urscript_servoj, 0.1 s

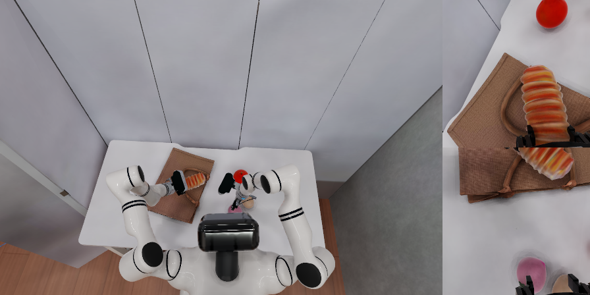R joints 119 94 -38 80 3 17 -45, 338 -42 126, 10 14 -99, 93 -38 4, 54. L joints -75 -73 38 -84 -123 -27 217, 423 226 94, 49 -29 -82, -85 -39 -37, 47. Camera -108 29 1351, 52 1 -85, 5 -100 2
servoj([2.0738, 1.6463, -0.6668, 1.3947, 0.0457, 0.3038, -0.7887]) # right
rq_move(3) # right
servoj([-1.3156, -1.2768, 0.6713, -1.4743, -2.1494, -0.4745, 3.7839]) # left
rq_move(36) # left

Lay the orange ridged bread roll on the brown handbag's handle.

servoj([2.0828, 1.6924, -0.6872, 1.3509, 0.0580, 0.3557, -0.7487]) # right
rq_move(0) # right
servoj([-1.2908, -1.3090, 0.6698, -1.4363, -2.1500, -0.4766, 3.7799]) # left
rq_move(116) # left
